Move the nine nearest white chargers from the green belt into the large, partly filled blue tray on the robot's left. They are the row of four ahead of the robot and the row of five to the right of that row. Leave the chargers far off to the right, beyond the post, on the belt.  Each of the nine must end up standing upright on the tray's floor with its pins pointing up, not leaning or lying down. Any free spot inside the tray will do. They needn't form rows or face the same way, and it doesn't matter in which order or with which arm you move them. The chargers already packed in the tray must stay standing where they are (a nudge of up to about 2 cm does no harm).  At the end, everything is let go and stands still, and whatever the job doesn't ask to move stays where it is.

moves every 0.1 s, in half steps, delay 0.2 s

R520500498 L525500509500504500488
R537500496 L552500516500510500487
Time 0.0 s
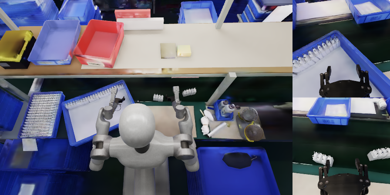C562 R546789409489555583599500514071e573784282 L437795408512559580599501485071e410784286

R567502492 L588500527499532504491
R582504489 L611502535495550509500
R582506489e563462471 L612506537498558516500
R572506489e558460474 L616510537503562520500e426432620
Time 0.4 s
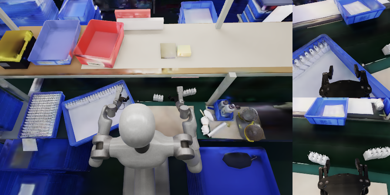C562 R555788408488555583599501514071e577781280 L451796411524560576595502469059e407783293

R556506492 L608520532508566524500e437420618
R536504494 L600524529513568524500
R517502495 L589532523514570520500
R507502498 L581534518513572517500
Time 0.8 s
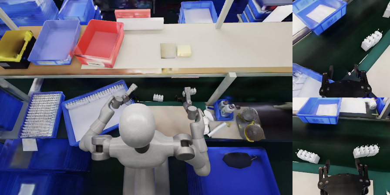C562 R567789407489555583599500514071e587775276 L476799417549563561570514430059e396771316

Re515488499 L572544517505570515500
Re518486498 L578548515497568509500
R501504498 L567548513485550505500
R501504498 L557546512475534504500
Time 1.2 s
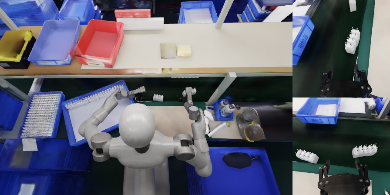C562 R569789406489555583599500514071e588774275 L495809419570566528517523404059e402760337

L540530508478522503500
L525516507484514503500
L509506505493506502500
Re513490500 L506500502
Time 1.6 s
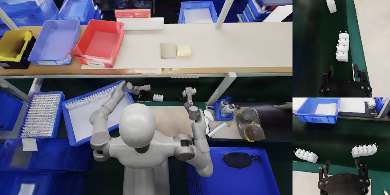C562 R569789406489555583599500514071e590773275 L503816420571570504498508400059e418755349

Re511490500
hold
hold
hold
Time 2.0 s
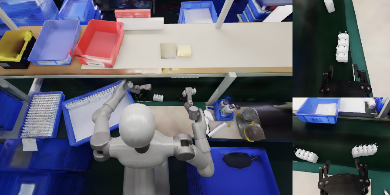C562 R569789406489555583599500514071e591772275 L504816420571570503497508400059e421754350

hold
L509510503500502500500
L520522505500506500500
L537534503500508500500
L544540503500506500500
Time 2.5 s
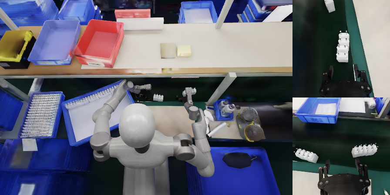C562 R569789406489555583599500514071e591772275 L505818421571570503496508400059e423754351

L536534500
L523524500499502502500
L510510501499502502460
L506502500500502500460
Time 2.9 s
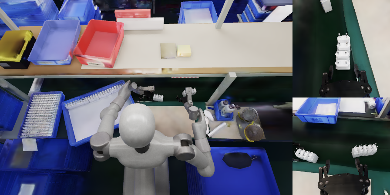C562 R569789406489555583599500514071e591772275 L512825421571570500493508401059e435753353

L502500501500500500460
L503500499500500500464
L503500499500500500464
L501500498500500500464
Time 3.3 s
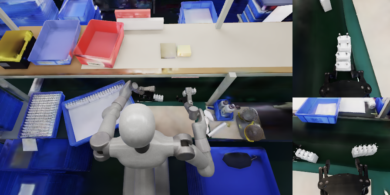C562 R569789406489555583599500514071e591772275 L513826421571570500492508401037e438752353

L496486499
L491474501
L483454505
L482438504
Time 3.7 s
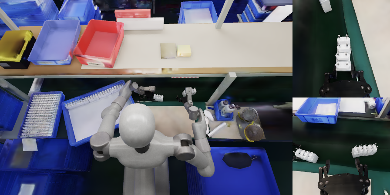C562 R569789406489555583599500514071e591772275 L512824421571571500492508401037e436752353

L487456506
L497482503e489488507
L500496500e498490506
L495498502
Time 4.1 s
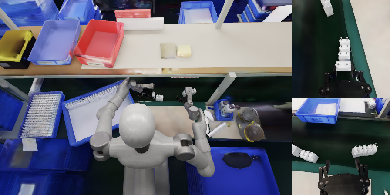C562 R569789406489555583599500514071e591772275 L510816421571570500492507401037e429751353

hold
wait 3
L490484503507492498490
L483470505516484497490
L455454501522470497490
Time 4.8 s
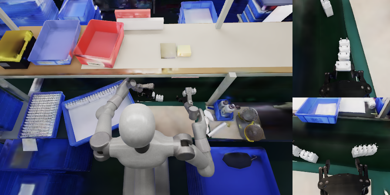C562 R569789406489555583599500514071e591772275 L509814422571570503495510401037e423751351

L436440501525458496490
L409442500516450497490
L398450496509448499490
L384462497500454500490
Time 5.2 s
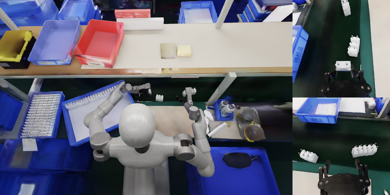C562 R569789406489555583599500514071e591772275 L499804424568567531519524405037e406755343

L377472495492460497490
L368482502487464495490
L366490501485470495490
L363498503485472495490
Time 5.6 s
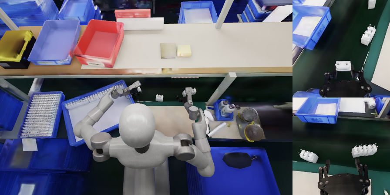C562 R569789406489555583599500514071e591772275 L475797425555567550549522416037e390756330

L364504501486474493490
L375526500487476493490
L383544501491476495490
L411570498493482495490e492516463
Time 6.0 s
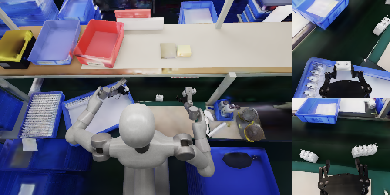C562 R569789406489555583599500514071e591772275 L445797425548570554567510427037e381753320

L432588499494486498490e503526473
L468592495497492497490
L484584497
L496566494
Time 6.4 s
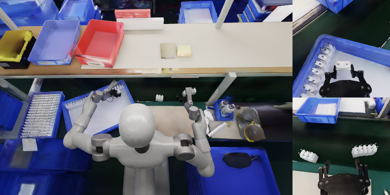C562 R569789406489555583599500514071e591772275 L431809426544570556574507433037e379754314

L502548494
L503530497
L503524497
L503514497
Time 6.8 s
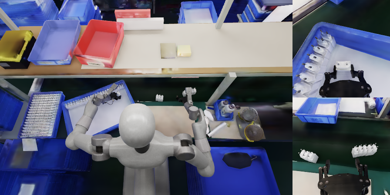C562 R569789406489555583599500514071e591772275 L430820426544570557575507434037e381758314

L503508497
L503506497
L503506497
L503506497
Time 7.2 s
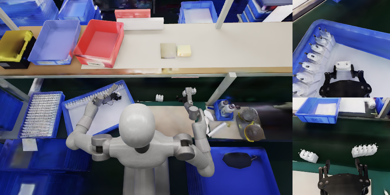C562 R569789406489555583599500514071e591772275 L430822426544570557575507434037e382758314

L503506497
L503506497
L503504497
L503504497498502499522
L503504497498502499522
L501504498497500501520
L499496502500500500506
L501494503
L501496503
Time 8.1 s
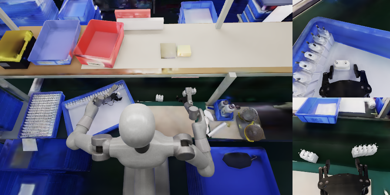C562 R569789406489555583599500514071e591772275 L430823425544571556575506434058e382759314

hold
hold
L495476496
L492452493
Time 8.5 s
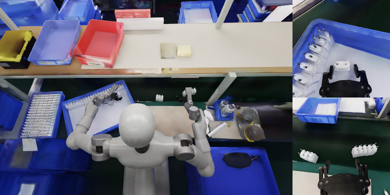C562 R569789406489555583599500514071e591772275 L430823425544570556574506433058e381758314

L491418490502504501500
L496400488503510503500
L518410491505514504500
L539432492505514504500
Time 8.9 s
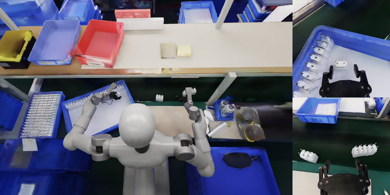C562 R569789406489555583599500514071e591772275 L430809423546571554572506431058e378754313

L577462493507518505500
L601482495509520505500
L632496493511524506500
L640502494516526508500
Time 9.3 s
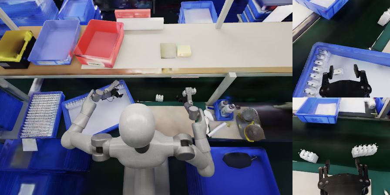C562 R569789406489555583599500514071e591772275 L440800422549570552564511424058e378752315

L647508492517530506500
L647510492516532503500
L642518495513538500500
L640526494509544499500
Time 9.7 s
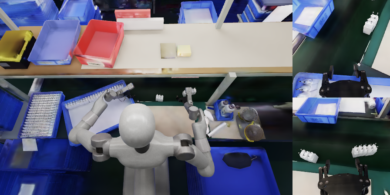C562 R569789406489555583599500514071e591772275 L468801421555567550548523415058e387757324

L626538498497546501500
L617544499489548502500
L590544504482538502500
L570544506478528503500e608486561
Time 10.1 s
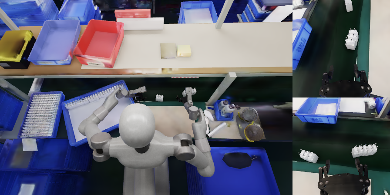C562 R569789406489555583599500514071e591772275 L495808419569566530518525405058e401759337

L542532506482520504500
L528520504487514502500
L509510505495506502500
L506504502
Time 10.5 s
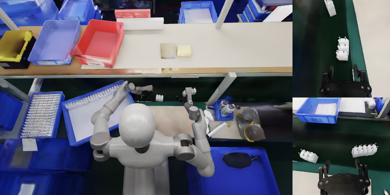C562 R569789406489555583599500514071e591772275 L508815419572570507498511401058e419756348

hold
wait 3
L513512500
L525524502
L540536499498504499500
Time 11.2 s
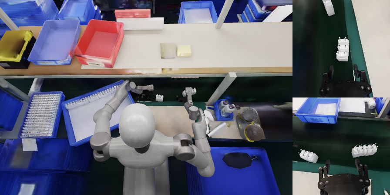C562 R569789406489555583599500514071e591772275 L509817420571570505497510401058e425755350

L546544501
L538534501
L525524500
L510512501500500500460
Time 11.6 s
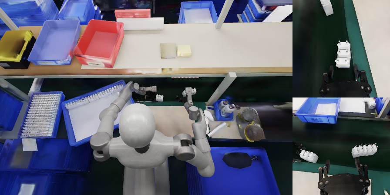C562 R569789406489555583599500514071e591772275 L518824420571570503495509401058e434755352

L504502499501500498460
L499500502503500499460
L498500499500500500463
L498502499500500500463
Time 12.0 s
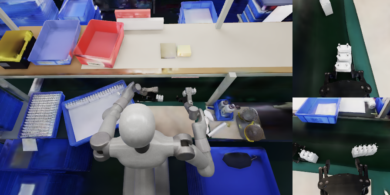C562 R569789406489555583599500514071e591772275 L519826420571570503495510401038e438754352

L498502499500500500463
L494488500
L489474500
L484454503
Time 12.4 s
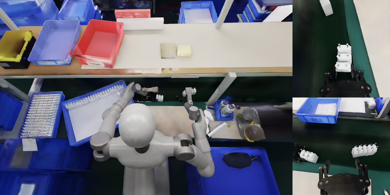C562 R569789406489555583599500514071e591772275 L519825420571570503495510401038e436754352

L482438504
L487456506
L496482505
hold
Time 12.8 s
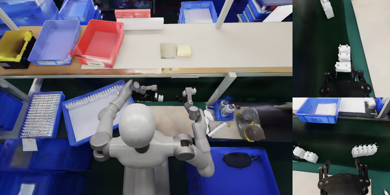C562 R569789406489555583599500514071e591772275 L515816421571570504495510401038e430754352

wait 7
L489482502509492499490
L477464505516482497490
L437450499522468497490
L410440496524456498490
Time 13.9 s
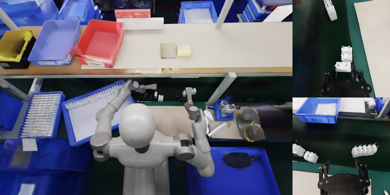C562 R569789406489555583599500514071e591772275 L514813422571569510500514401038e424755350

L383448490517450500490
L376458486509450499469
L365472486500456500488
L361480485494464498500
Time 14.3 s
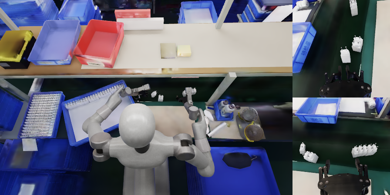C562 R569789406489555583599500514071e591772275 L495801422563565542532528409006e402760337

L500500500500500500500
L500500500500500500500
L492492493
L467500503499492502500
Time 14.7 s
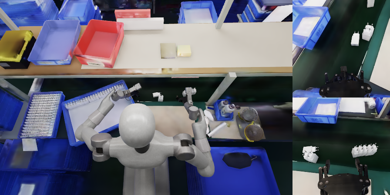C562 R569789406489555583599500514071e591772275 L482797420558565550545526415000e392761327

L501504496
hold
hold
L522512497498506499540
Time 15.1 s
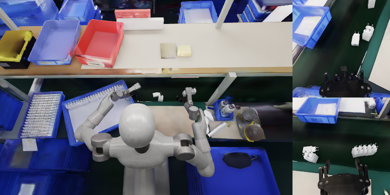C562 R569789406489555583599500514071e591772275 L478797421555565552548526416000e392761327

L544524496496512499540
L574538494492530499540
L594548491487544500531
L601550495487548502518
L601552497487548502509
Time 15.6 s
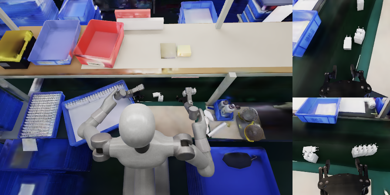C562 R569789406489555583599500514071e591772275 L489803419563567539534521408045e398761333

L587544499489540502500
L572538500490532503500
L551526501495518502500
L538518501497508501500
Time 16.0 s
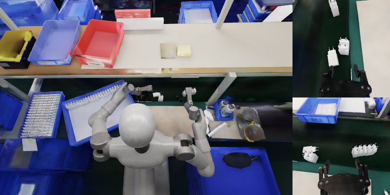C562 R569789406489555583599500514071e591772275 L510814417571569508501511401058e416757347

L517510500
L504504499
L497502501
hold
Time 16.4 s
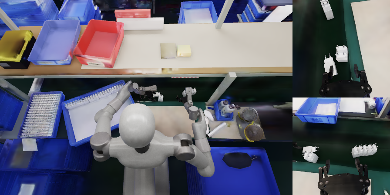C562 R569789406489555583599500514071e591772275 L515816417572570505497510401058e425756350

hold
L512514502
L525526502
L538536501500502500500
L544544501
L538536501
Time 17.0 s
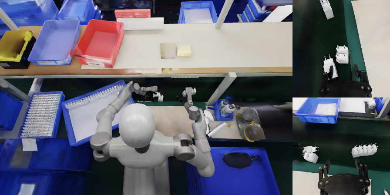C562 R569789406489555583599500514071e591772275 L518819418571570505497510401058e429756351

L525522500
L509510503500500500460
L504504501500502500460
L502500501500500500460
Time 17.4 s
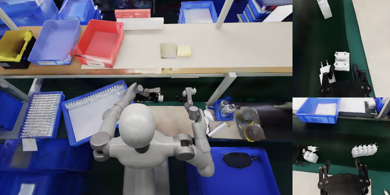C562 R569789406489555583599500514071e591772275 L524826418571570504496510401053e438756351

L502500501500500500463
L502500501500500500463
L500500500500500500463
L496486499
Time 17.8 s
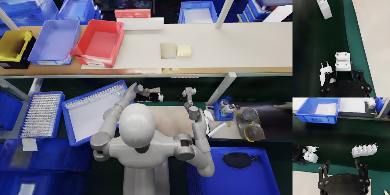C562 R569789406489555583599500514071e591772275 L524826418571570504496510401038e439755351

L491474501
L482456504
L481438506
L487456506
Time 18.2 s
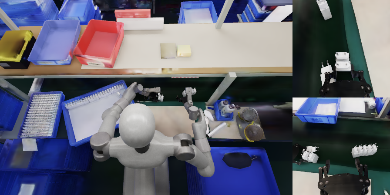C562 R569789406489555583599500514071e591772275 L523821418571570503495509401038e436755351

L494482504
hold
hold
hold
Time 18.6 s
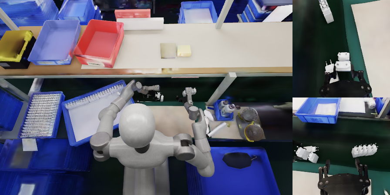C562 R569789406489555583599500514071e591772275 L521816419571570504495510401038e431754352

hold
L489482502507492498490
L479466505515484499490
L444452502520470497490
L422440500525462496490
L392448494518456498490
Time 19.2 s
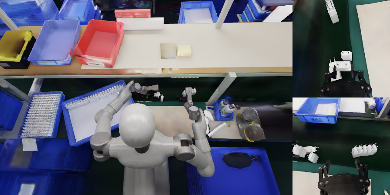C562 R569789406489555583599500514071e591772275 L517811420571569516505517402038e422757348

L384454491511452500490
L372468491502456501490
L370474490496464499490
L364482494492468497490
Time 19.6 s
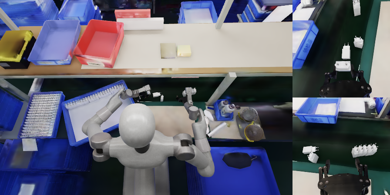C562 R569789406489555583599500514071e591772275 L493799420559565547539527412038e399762333

L363486492491472497490
L360492493489476496490
L358496494487478495490
L358500494489480496490
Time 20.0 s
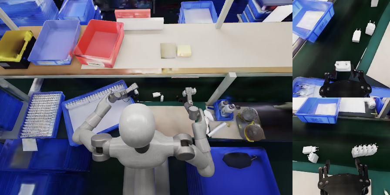C562 R569789406489555583599500514071e591772275 L465796418551567554557520420038e386759320

L358500492489480496490
L369504492491480497490
L379504495495482496490
L406522495497486497490
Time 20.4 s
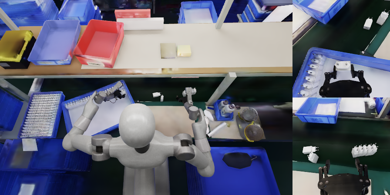C562 R569789406489555583599500514071e591772275 L441795417547570554567512427038e377753310

L425538495496488499490
L459568496496490499490
L475590498498492499490e517536489
L496598494
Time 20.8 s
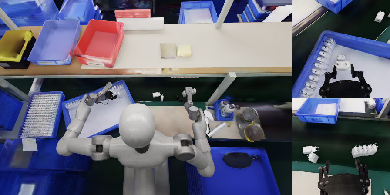C562 R569789406489555583599500514071e591772275 L424800416543570557574509433038e373750303

L501590496
L501566498
L501548496
L501530498
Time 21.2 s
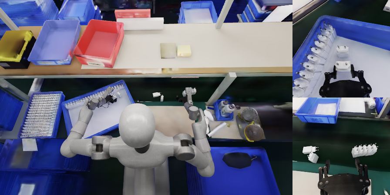C562 R569789406489555583599500514071e591772275 L422817416542570558575509435038e376756302

L503524499
L503514499
L503506499
L501506498
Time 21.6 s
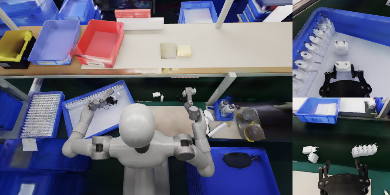C562 R569789406489555583599500514071e591772275 L422822416542570558575508435038e378758303

L501506498
L501506498
L501506498
L501504498
L501504498
L501504498497500501522
L501504498497500501522
L501504498498500499520
L501496503501500498506
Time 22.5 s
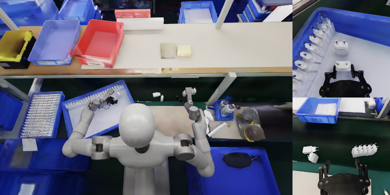C562 R569789406489555583599500514071e591772275 L422823416542570557575508435046e378758303

L501496503
L501496503
hold
hold
